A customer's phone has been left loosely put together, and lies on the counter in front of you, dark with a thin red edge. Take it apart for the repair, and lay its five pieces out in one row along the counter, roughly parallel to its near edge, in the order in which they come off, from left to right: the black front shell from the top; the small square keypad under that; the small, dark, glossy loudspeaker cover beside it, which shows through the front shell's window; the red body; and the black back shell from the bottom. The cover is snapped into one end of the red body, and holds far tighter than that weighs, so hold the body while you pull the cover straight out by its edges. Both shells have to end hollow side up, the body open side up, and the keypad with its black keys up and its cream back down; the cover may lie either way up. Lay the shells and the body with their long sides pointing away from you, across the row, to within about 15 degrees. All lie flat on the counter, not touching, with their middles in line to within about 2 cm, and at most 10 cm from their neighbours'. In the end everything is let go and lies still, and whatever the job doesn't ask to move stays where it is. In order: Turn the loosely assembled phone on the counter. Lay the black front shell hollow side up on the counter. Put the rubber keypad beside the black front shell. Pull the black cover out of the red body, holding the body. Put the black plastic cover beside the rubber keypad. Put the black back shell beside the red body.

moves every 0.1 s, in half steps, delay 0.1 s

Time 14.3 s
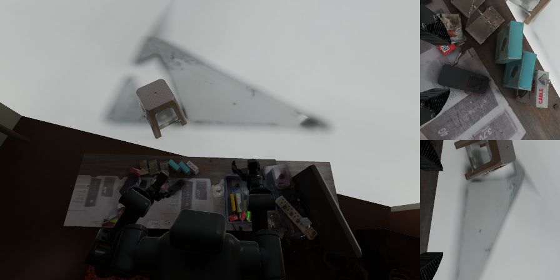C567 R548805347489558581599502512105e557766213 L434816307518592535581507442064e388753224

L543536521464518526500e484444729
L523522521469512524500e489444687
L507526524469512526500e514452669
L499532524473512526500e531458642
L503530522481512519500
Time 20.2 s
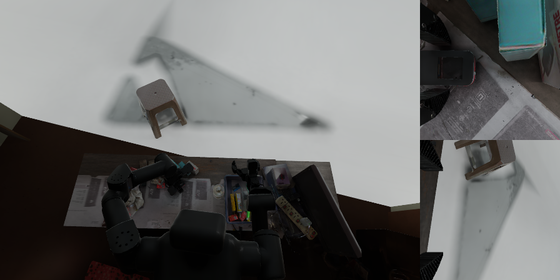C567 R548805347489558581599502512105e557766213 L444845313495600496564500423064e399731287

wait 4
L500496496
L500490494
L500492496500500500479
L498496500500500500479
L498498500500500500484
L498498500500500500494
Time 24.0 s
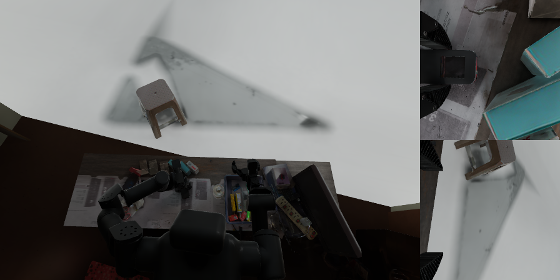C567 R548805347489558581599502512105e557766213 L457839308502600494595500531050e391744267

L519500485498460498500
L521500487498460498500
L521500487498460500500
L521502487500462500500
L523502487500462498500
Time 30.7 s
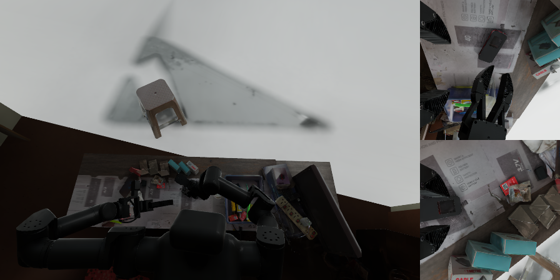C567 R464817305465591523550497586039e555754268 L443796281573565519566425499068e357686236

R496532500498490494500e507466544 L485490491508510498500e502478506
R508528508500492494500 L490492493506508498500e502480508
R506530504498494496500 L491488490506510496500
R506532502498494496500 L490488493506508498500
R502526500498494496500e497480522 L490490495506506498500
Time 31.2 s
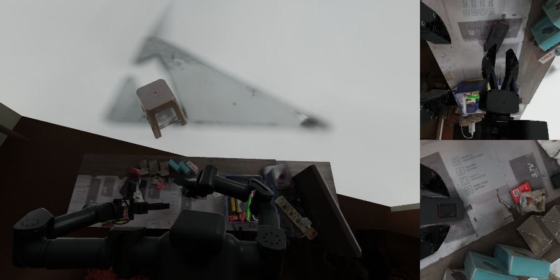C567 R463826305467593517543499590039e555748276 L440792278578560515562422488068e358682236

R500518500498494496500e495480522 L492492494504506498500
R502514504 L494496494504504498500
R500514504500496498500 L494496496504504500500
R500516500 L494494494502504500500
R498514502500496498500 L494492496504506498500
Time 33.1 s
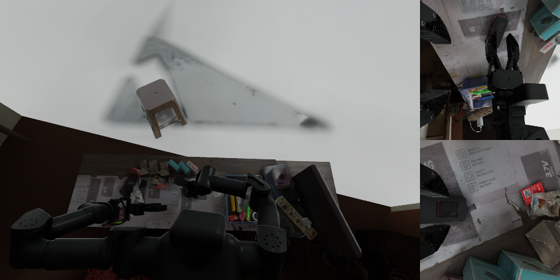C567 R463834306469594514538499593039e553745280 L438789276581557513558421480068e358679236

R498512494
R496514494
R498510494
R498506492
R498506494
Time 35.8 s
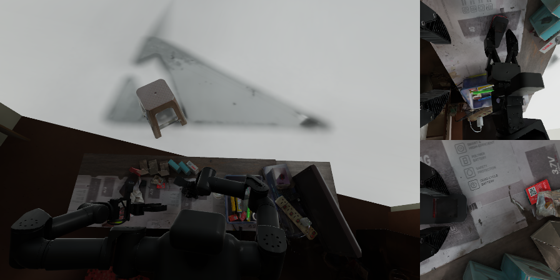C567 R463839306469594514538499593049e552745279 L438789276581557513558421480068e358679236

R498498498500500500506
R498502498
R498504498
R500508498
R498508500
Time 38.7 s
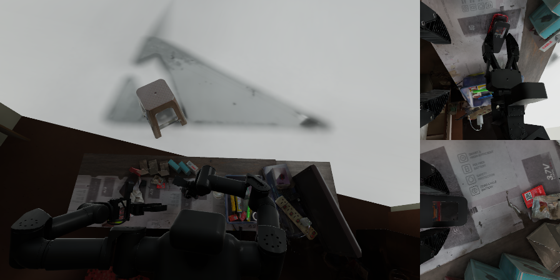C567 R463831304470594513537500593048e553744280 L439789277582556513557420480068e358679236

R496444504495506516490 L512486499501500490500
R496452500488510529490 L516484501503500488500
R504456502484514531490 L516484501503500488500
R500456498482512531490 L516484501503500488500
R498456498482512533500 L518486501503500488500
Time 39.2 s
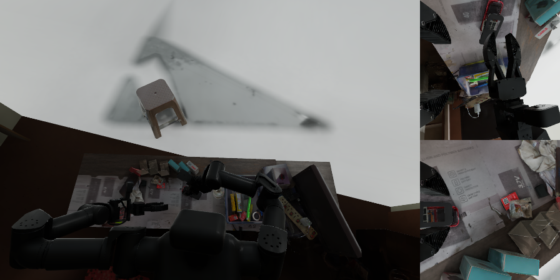C567 R462817305453588507542515589041e564743279 L442784277587547514549416477068e358680236

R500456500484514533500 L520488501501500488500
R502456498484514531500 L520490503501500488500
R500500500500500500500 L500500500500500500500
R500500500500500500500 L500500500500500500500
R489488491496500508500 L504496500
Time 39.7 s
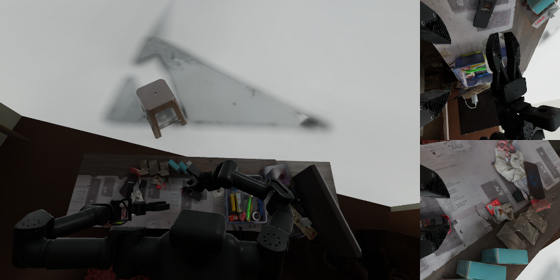C567 R462809305438578503544531584037e574743274 L444782278590542515544413476068e358682236

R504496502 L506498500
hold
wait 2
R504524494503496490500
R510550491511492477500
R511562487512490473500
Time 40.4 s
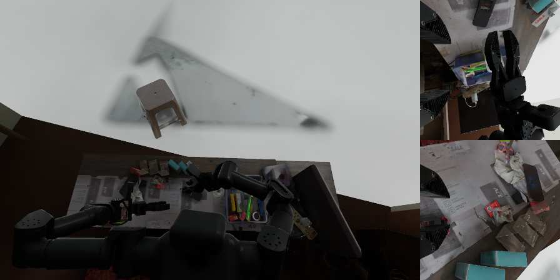C567 R462811305440580504545529585037e573743274 L445782278590541515543413476068e358682236

R511562487512490473500
R511558489511490475500
R505548490509490479500
R506538496507494484500
R504522498503496490500
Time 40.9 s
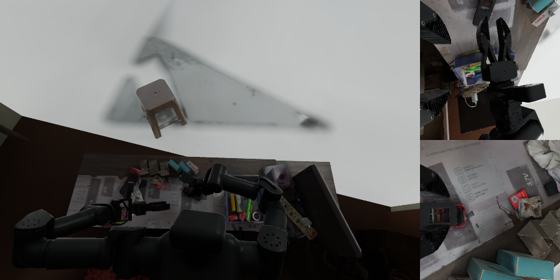C567 R465825303457590509542511590037e564745277 L445782278590541515543413476068e358682236

R504520498504496492500
R502520500505496490500
R502520496503496490500
R502518498504496492500
R504518502504498494500
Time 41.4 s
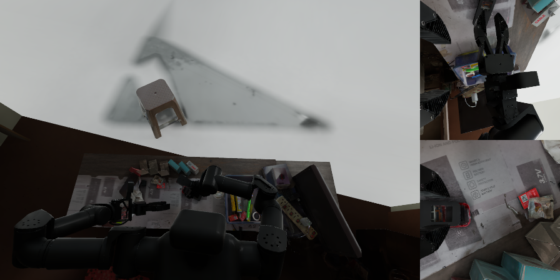C567 R465829303464593511540505592037e559745278 L445782278590541515543413476068e358682236

R502518498504498494500
R502518498504498492500
R502512496502498494500
R502508496
R504504498
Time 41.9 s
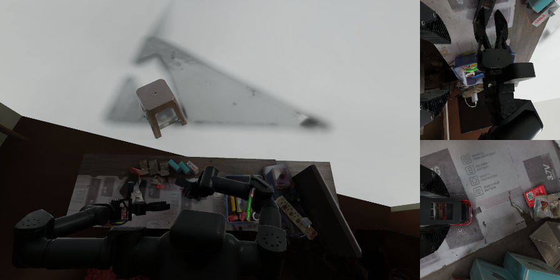C567 R465832303468594513539501592037e556746278 L445782278590541515543413476068e358682236

R502504496
R502504496
R502504496
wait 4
R496510500500504500523
R492518500500508500523
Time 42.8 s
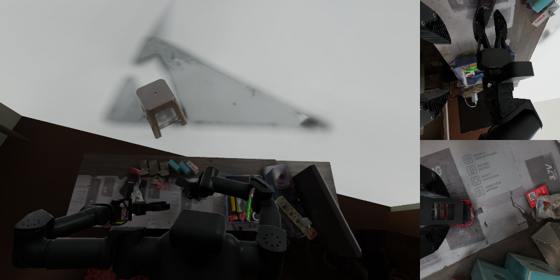C567 R465833303469594513539500592039e556746278 L445782278590541515543413476068e358682236

R492524498500506500517
R496526500500502500506
R498522500
R500518498
R498510500
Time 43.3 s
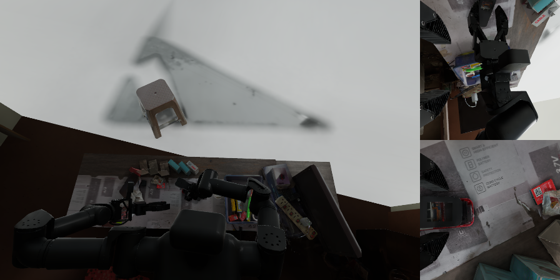C567 R465839303470594514542500591059e554748276 L445782278590541515543413476068e358682236

R498506500
R498502500500500502479
R498500500500500502479
R500500500498500500483
R500500500498500500491
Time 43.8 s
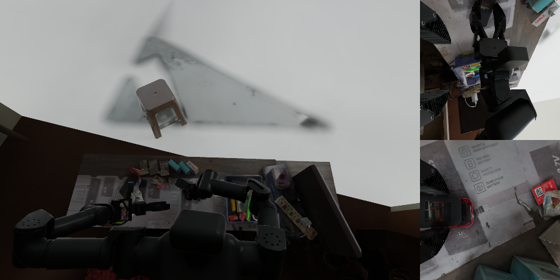C567 R465840303469594514542500591047e554748276 L445782278590541515543413476068e358682236

R500500500500500500491
R500498500500500500491
R500486500
R500474500
R498466506
R498466508
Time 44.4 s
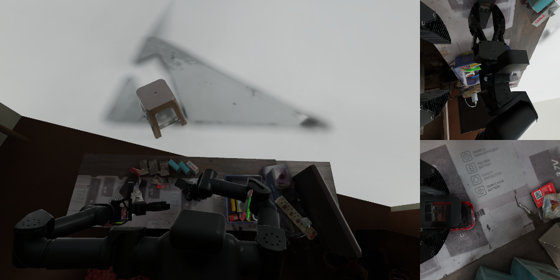C567 R465838302469594513541501591047e554748276 L445782278590541515543413476068e358682236

R498478508
R500490506
R502496506
R500496504
R500498504
R500498504
R500498504
R500498504
hold
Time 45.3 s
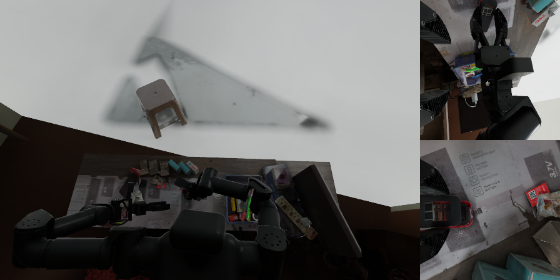C567 R465834302469594514541500591047e555747277 L445782278590541515543413476068e358682236

hold
hold
R500470500 L502496500500500498500
R500440500 L504490500502500496500
R496432506 L504490500502500494500
R496446506495506516490 L508492500502500494500
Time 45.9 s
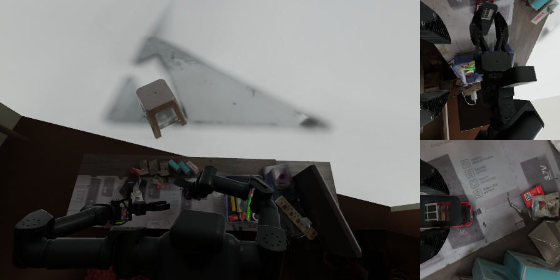C567 R465827302470594513541501591047e556746277 L445781278591539515541412476068e358683236

R496454502488510529490 L512494501502500494500
R504460502484512531490e572486490 L514494501502502492500
R500458498484512531490e565488486 L516496503502502492500
R502458504486512531490 L516498503502500492500
R500456500484512531490 L516496503502500492500
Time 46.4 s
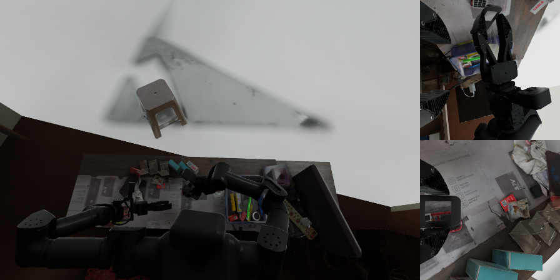C567 R464815303448585506546522586047e569744275 L449779278593532515535410474068e357686236

R502458498484512531490 L514498501502500492500
R500458498484512531490 L514498501504500492500
R502460498482512531490 L516500501502500492500
R502458496482512533490 L516500501502500492500
R506462498484514531490 L516500501502500492500
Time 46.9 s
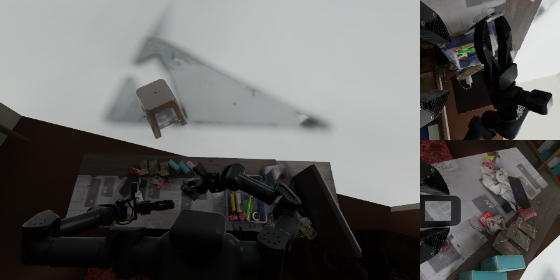C567 R463803303426567501544548576047e582744267 L453779279596525516528408472068e357691237

R508462494482514531490 L514500501502502492500
R508460492482512531490 L516500501502502492500
R510462493484512531490 L516500501502500492500
R511462491484512531490e523512449 L516500501502500492500
R515466489482512531490e521512447 L514502501502500492500
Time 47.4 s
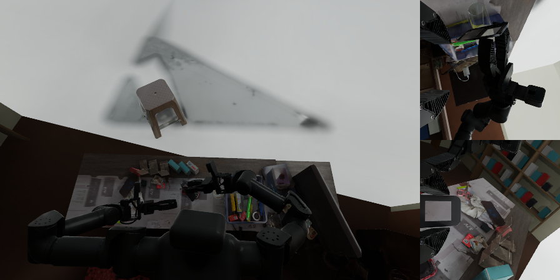C567 R465791302410543502534569563047e590745257 L457778279597517515521407470068e357697237

R517464487482512531490 L516500501502500492500
R519468487482514531490 L516500501502500492500
R521470485482514531490 L516500501502500492500
R523474483482512531490 L514502501502500494500
R527474480482512531490 L516500501502502494500
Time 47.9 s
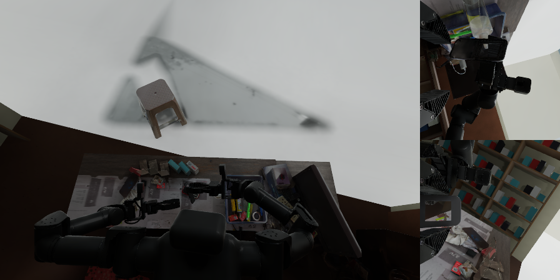C567 R469781299401515507517586549047e596746245 L461778280598510515514406468068e358703238

R529478480482512531490 L516500501502502492500
R525486482483510525490 L516500503502500492500
R521490485485508521490 L514500503502500492500
R517492489491506517490 L516500501502500492500
R513496491493506510490 L516500501502500492500
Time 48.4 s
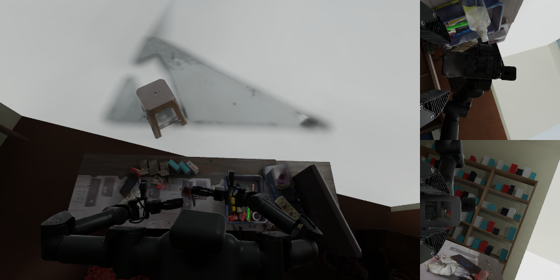C567 R475774295401493515499593536047e598746236 L465778281599502515507406467068e359709238

R508498496494504506490 L526500502
R504500496496502504490 L536502506
L540500506
L536496506
L524496505
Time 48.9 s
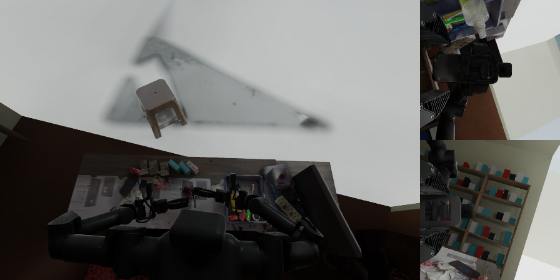C567 R476774294402489517495594534047e599746233 L473778281599500515505406467068e361716239

L518496503
L518498503
L518496503
L512496503
L512498503
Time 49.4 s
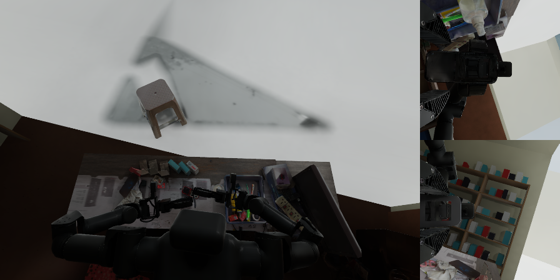C567 R476774294402489518495594533047e599746233 L477778282599500515505406467068e362719239

L514498503
L512498503
L510498501
L508498502
L504498502502500500473
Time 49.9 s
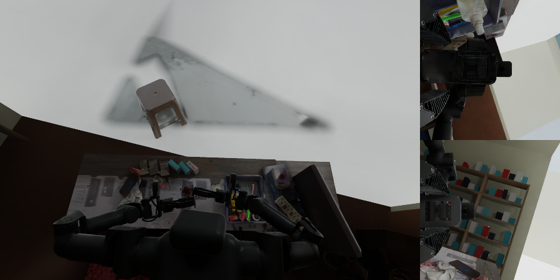C567 R476774294402489518495594533047e599746233 L480778283599500515505406467068e363720240

L502498502502500500473
L502498500500500500480
L502498500500500500492
L502496500500500500492
L500498500500500500492
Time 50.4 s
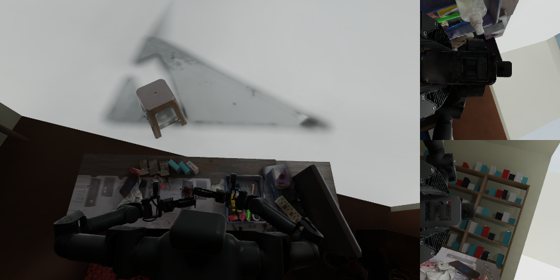C567 R476774294402489518495594533047e599746233 L480778283599500515505406466050e363721240

hold
hold
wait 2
R500500500500500500520
R500500500500500500520
R500500500500500500516
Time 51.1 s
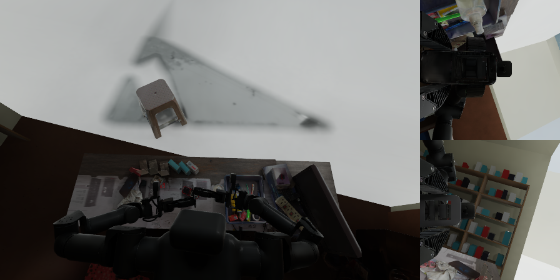C567 R476774294402489518495594533055e599746233 L480778283599500515505406466050e363721240

R500498500500500500506
hold
hold
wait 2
L476500497
L451500493
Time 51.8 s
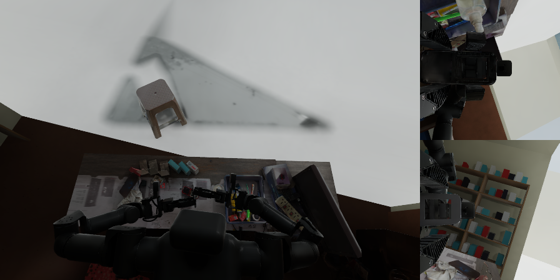C567 R476774294402489518495594533065e599746233 L480777282599499515504406466050e362719240

R510504499511494491500 L439522488495498516490
R520510499523488481500 L441540482492498533490
R514504505517492487500 L467524484495500522490
R514500505517492487500 L469522482493498520490
R518508499525486480500 L457536479492496531490
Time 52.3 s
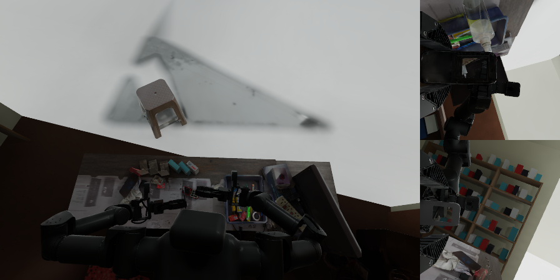C567 R479775294401496511502590544065e601743236 L467783280597516516520407469050e359708238

R514504501517490485500 L465524484493498522490
R514502503517492485500 L469522484493500520490
R518508499523488481500 L457534481492498531490
R514504503517492487500 L467524486495498522490
R514502503517490487500 L469522482493498520490
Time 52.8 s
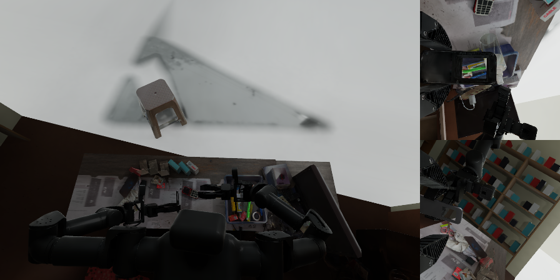C567 R483777294401510503510580559065e604738239 L456791277590540517543413475050e357696237

R518508499523486479500 L455536479490498531490
R514502503517492485500 L467524484493498520490
R514502501517492487500 L471520486495498520490
R518510499523488481500 L455534481492498531490
R522508501529484476500 L447544477490498537490
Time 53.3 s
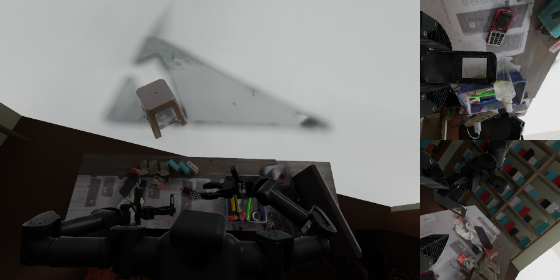C567 R487779294403524497514567573065e607734242 L447799273578560515562424481050e357690236

R522508501529484476500 L451548479490496537490
R524508501529484476500 L459552480490496537490
R524508499527486476500 L463556482490498537490
R522506499527486476500 L475558485490498535490
R522508501529484476500 L479562487492496535490
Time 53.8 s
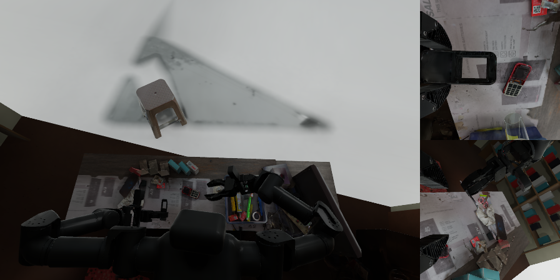C567 R493782294411546493516543589065e610728244 L433813268551585511586450489050e357690237

R522508501529484476500e504488504 L487566491492496535490
R524508499527486476500e504490502 L491570490490498535490
R512502499515492487500 L504540498495498516490
R512504499515492487500 L506536504495498516490
R516506503519490483500 L498548502493498524490
